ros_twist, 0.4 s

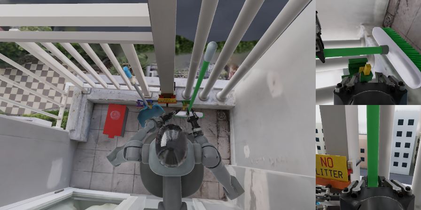R 364 -137 397, 94 26 -24, 28 -96 2, 23. L 365 -62 298, 54 -78 -31, -16 27 -95, 34. Camera -11 6 1834, 26 7 -96, 4 -100 -7

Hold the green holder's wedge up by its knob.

right_twist: {linear: {x: 0.019, y: 0.011, z: 0.001}, angular: {x: 0.00, y: 0.01, z: 0.06}}
right_gripper: {position: 0.000}
left_twist: {linear: {x: 0.000, y: 0.000, z: 0.000}, angular: {x: -0.01, y: 0.00, z: 0.00}}
left_gripper: {position: 0.034}
